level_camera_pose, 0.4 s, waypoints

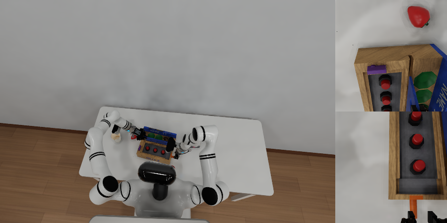R 71 1292 413, -20 98 5, 25 0 97, 27. L -145 1236 523, 54 84 -3, 25 -12 96, 5. Camera 1396, 1 86 51, 100 -1 0
R518823353480598505525500597027 L464809381554584497525488596005

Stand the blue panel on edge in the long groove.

R518825353480598505525500597028 L464809381554584497525487596000
